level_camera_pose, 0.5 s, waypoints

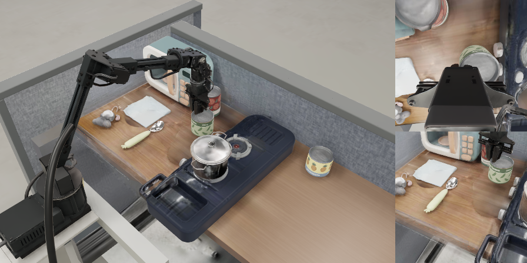R -3 694 852, -1 100 0, 59 1 -80, 6. Camera 787, 0 68 74, 100 0 0
R499674463499600500559501420006

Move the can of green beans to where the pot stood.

R497669460499600500559501419000
